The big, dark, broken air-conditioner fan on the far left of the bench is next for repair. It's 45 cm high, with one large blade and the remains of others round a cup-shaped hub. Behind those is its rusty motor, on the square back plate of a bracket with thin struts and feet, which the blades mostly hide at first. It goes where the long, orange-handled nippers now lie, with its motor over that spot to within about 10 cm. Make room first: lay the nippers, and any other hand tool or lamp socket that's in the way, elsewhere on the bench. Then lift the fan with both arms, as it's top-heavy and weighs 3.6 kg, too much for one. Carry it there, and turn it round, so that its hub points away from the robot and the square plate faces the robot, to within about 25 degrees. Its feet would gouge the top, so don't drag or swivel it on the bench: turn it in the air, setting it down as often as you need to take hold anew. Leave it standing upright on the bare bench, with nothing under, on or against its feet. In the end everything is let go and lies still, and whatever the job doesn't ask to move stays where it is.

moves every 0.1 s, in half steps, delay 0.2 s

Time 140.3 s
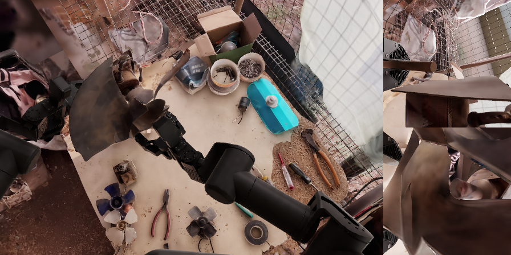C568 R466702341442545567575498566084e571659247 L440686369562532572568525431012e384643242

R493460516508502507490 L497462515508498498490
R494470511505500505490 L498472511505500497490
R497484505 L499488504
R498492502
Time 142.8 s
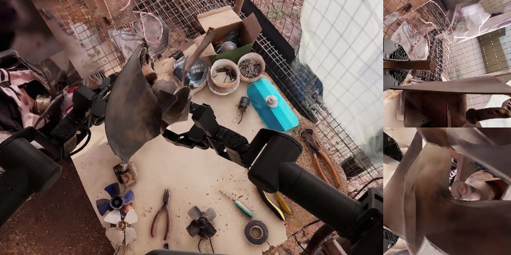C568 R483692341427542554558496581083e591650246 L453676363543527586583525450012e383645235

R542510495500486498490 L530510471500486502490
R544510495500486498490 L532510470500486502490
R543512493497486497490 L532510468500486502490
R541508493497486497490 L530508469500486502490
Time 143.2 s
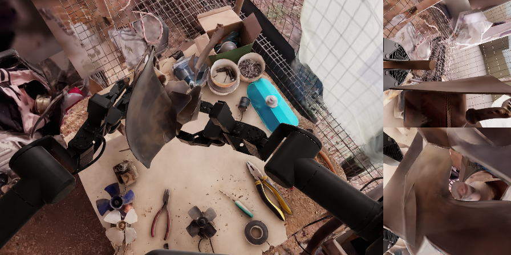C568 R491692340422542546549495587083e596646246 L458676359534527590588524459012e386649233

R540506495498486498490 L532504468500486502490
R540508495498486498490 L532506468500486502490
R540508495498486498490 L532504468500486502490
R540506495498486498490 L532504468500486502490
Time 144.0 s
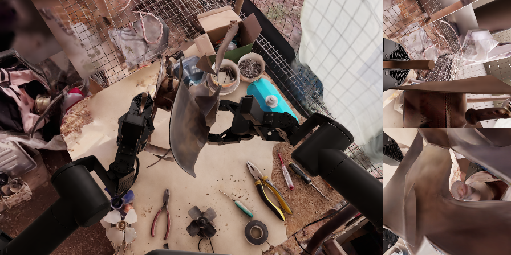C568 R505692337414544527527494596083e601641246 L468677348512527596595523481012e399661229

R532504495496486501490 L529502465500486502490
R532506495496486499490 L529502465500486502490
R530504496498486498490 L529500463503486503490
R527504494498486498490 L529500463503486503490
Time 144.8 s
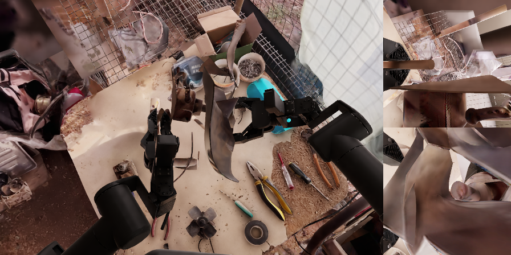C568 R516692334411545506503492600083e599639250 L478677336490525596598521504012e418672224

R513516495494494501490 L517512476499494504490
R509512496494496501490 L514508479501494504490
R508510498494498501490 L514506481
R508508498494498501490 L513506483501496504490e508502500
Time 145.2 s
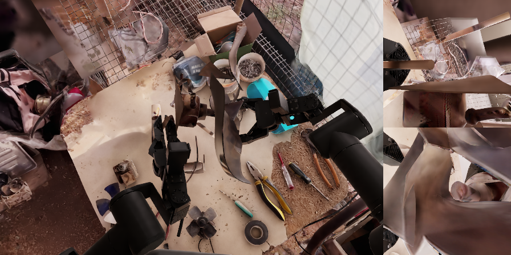C568 R519694333411546500495492600083e596640252 L480679332483526595597522511012e425673221

R508510498494498501490 L513508483
R508512500 L513510485501498504490
R506512499496500501490 L512508487
R504508499 L510504488
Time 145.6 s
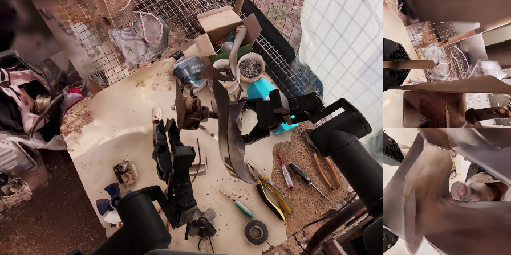C568 R520696332411546497492492599083e594641254 L481681330480526594597521515012e426674221

R502504500 L508502490
R502504500494502501490 L508500490
R502504500494502501490 L508500490
L508500490
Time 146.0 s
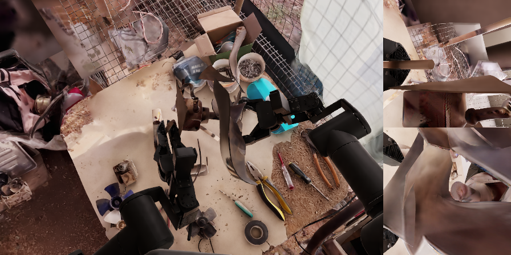C568 R520696332411546496491491599083e593641254 L482682329479526594596522516012e427674221

L507502492
R501498504 L505502495
R501498506 L503502497
R501498506 L503502497
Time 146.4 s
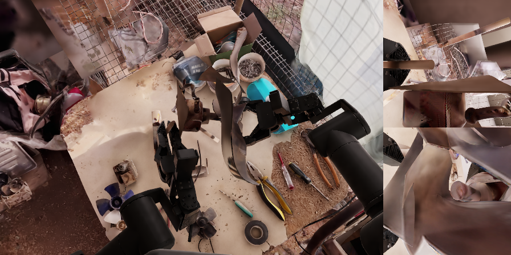C568 R520697331411546495491493599083e592641254 L482681329479525594596523516012e427674221

R501496506 L503502497
R501496506 L503502497
R501496506 L503502497
R501496506 L503502497
R501496506 L503502497
R501496506 L503502497
R501496506 L503502497
R501496506 L503502497
R501508506 L503514497
R501518506502502502490 L503524495502500500490
R501524504 L503530495
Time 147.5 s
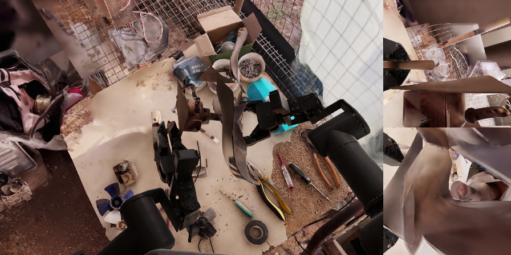C568 R520697331411546494491494599083e592641254 L482681329478524595596523516012e427674220

R502522502502502502490 L505528495
R501516504 L503522495500502502490
R500512502 L502516498
R500512502 L502514500
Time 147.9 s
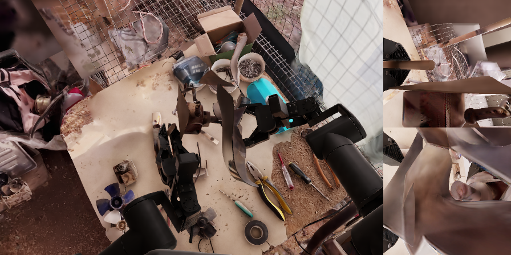C568 R520702331411545495491493599083e589643255 L482685328478523595596523517012e427674220

R500512500 L502512500
R498512498502500500490 L500510500
R500510498 L500510500
R500510498 L502510498
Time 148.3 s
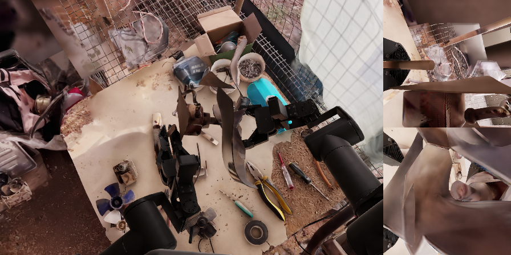C568 R520703331411545496491492599083e587644255 L482687328478522595596523516012e426674220

R502510498 L502510498
R502510498 L502510498
R502510498 L502510498
R502510498 L502508498
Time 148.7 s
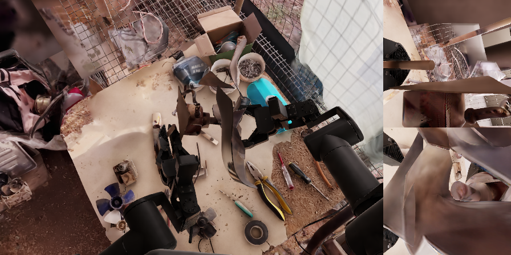C568 R520703332410544496491492599083e587644256 L482687329478522595596523517012e426674220

R502510498 L502508498
R502510498 L502508498
R502510498 L502508500
R502510498 L502506500
R502510498 L502506500
R502510498 L502506498
R502510498 L502506498
R502510498 L502506500
R502510498 L502506500
R502510498 L502506500
R502510498 L502506498
R508512498500500498516 L502508491498500500517
R516512499500500498516 L503512487498500500517
R540502497499500496514 L509506459496500501514
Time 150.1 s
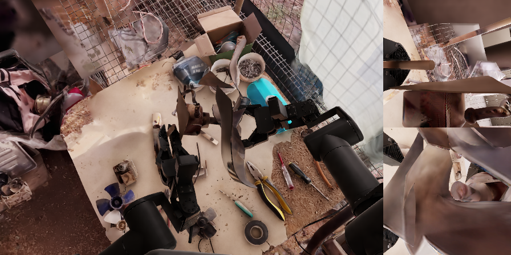C568 R520703332410544496491492599083e587644256 L482687329478522595596523517012e426674219

R562500495496498493507 L507496437494500499505
R553512490496500493500 L506498454
R554512484494508493500 L497502478498514498500
R564512466490510492500 L491502488500528498500
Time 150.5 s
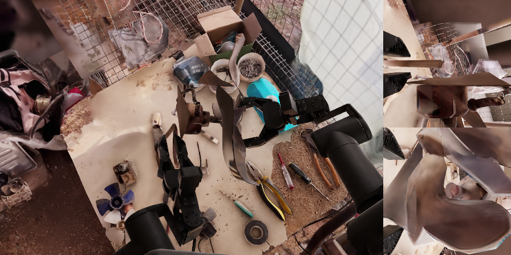C568 R525697334409542497492489599098e589642256 L485687320480524595596522515027e424673215

R556524465490506490500 L488504490498518500500
R528538461494516493500 L485502495498518502500e447476491
R513540456499528496500 L491502496500530498500e423462494
R522548440497530497500 L481504496500534498500
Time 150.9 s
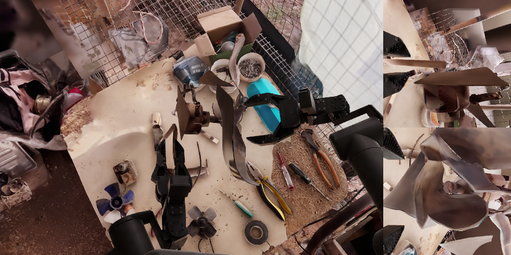C568 R533691335409540506502488599098e599640249 L485686318495525597598520500027e413669214

R518546441498532498500 L481504496500534500500
R513548440498532498500 L482502500502534500500
R511548440498530498500 L482504500502534500500
R508548441498530498500 L480506502500534500500
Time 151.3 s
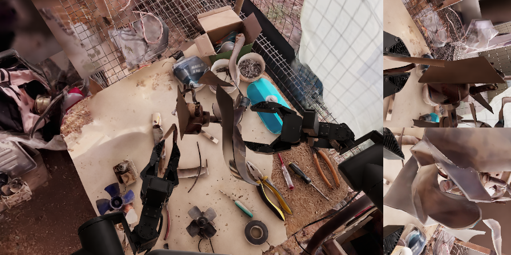C568 R535689331412534532529484595098e612638232 L484686316522525594595517474027e396658215

R506548443498532498500 L480508502500534500500
R502548442498532498500e516500433 L479504507502534500500
R498548443498530498500e509504439 L479508507500534500500
R496546444498530500500 L478506511500534502500
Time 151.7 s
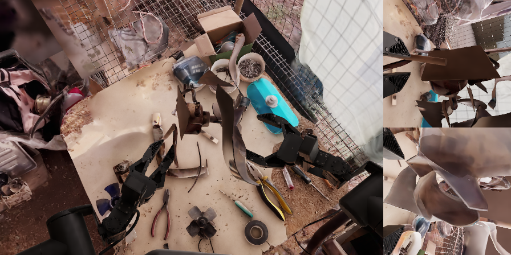C568 R536688327422528557554482582098e618636219 L483686315548523585585515449027e382645221

R494544446500530500500 L480506513502534502500
R488544445500530500500 L479504517502534500500e487476517
R484542446500530500500 L480504519502532498500e495488515
R481540449500530500500 L480502521502532498500
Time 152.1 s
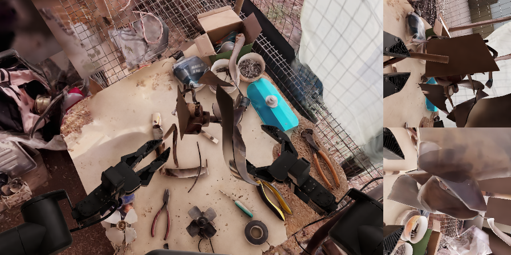C568 R537688323440521577575482564098e618638210 L482687315570522568567514427027e376635227

R479538451500530502500 L482504520502534500500
R476536454500528502500 L483502524504532499500
R474536455500528502500 L486502528502532498500
R473532459500530502500 L488500529502532498500
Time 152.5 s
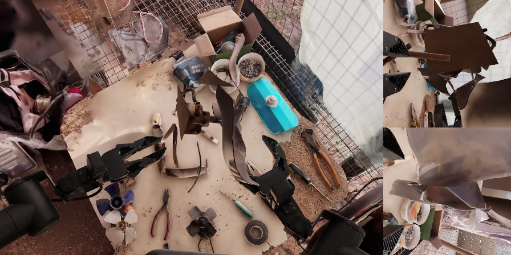C568 R536689319462515591590484540098e614644206 L480687316587520546544513411027e377635231

R469530460500530502500 L489498533503530497500
R468526464502530502500e432562472 L491498533503532495500
R466526466504530501500e424562472 L493498532501532496500
R469526470502530502500 L494496536501530496500
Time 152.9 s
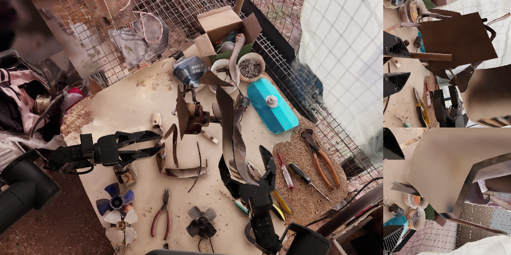C568 R534689316487509599598488514098e604655204 L479688318596518521519512402027e382642238

R468522474502530502500 L495494534503532495500
R466518477504530501500 L496494528502516498500
R462518478504530501500 L497494525
R463518479504528499500 L496500511
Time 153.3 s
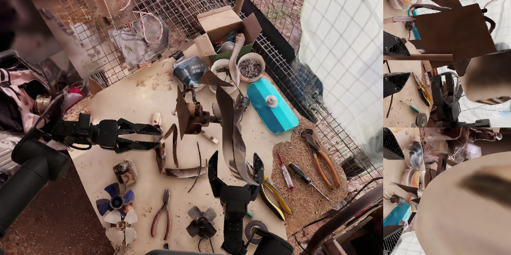C568 R531689314514504599599494487098e588666202 L478688321599515496494513401027e392650248

R466516483502522500500 L497500507
R470514484502516498500e428518487 L497498507
R472508486503516497500e427514485 L497498507
R474512483502520500500 L497498505
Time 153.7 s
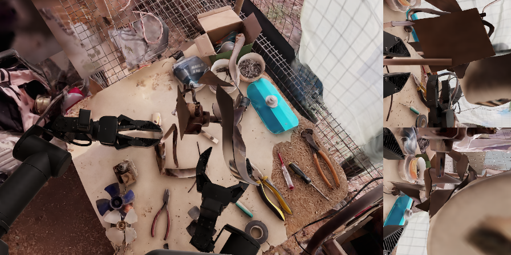C568 R528689314535502594594499465098e570673203 L478688323599515496494513401027e394651250

R472510484502520498500 L497498505
R475508487501508496500 L498500502
R479506490501498494500
R485506489500494492500
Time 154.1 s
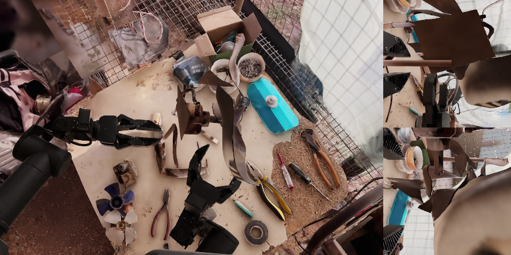C568 R526690313550502587587503450098e557675204 L478688323599515497495512401027e394651250

R485504487500494492500
R483504487500494492500e495500485
R483504487500494492500e495500485
R490510490
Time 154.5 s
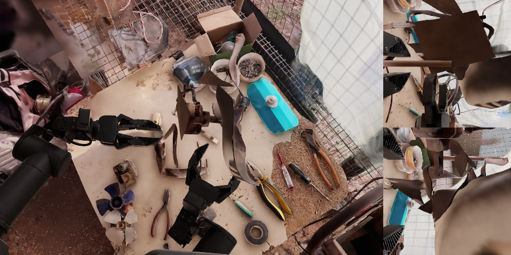C568 R525689313550501586586503450098e556675204 L478688323599515497495512401027e394651250

R493504495
R495502497
R497502497
hold
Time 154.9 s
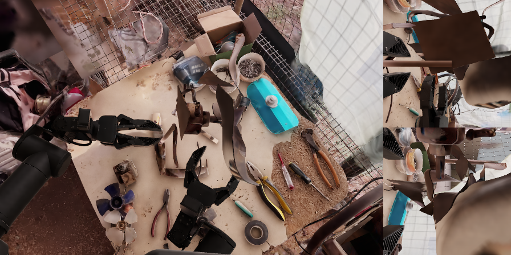C568 R524690312549500587587501451098e555675203 L478688323599515497495512401027e394651250

hold
hold
hold
R515502521500500502460 L525504503
R527504541500498502460 L548510504500496500500
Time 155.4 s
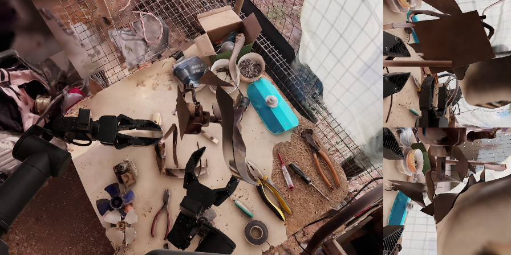C568 R524690311548500587587500452098e556675203 L478688323599515497495512401027e394651250

R536500552500500502462 L563510498
R533498548502500502479 L558508493
R521496532502500500493 L538502496
R518498527 L524496497
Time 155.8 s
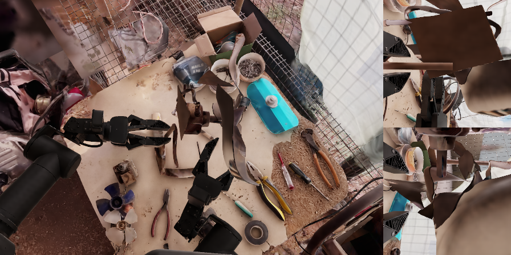C568 R528692319547501588588501453059e557675206 L486690324599515499497512401027e396653250

R515498530 L520496498
R517496529 L522496497
R513496524 L518498498
R507496515 L512498497
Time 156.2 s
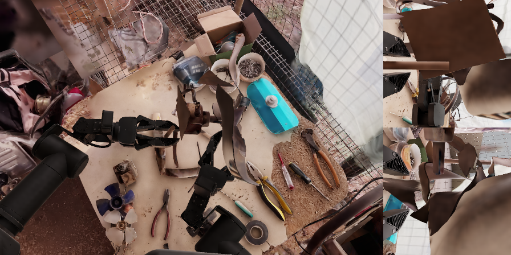C568 R532692324547500588588501453055e558675209 L491690324599515499497512401027e398654251

R507494513e513498520 L507498496
R507494513e514496519 L505498497
R505490515 L504498499
R505492511
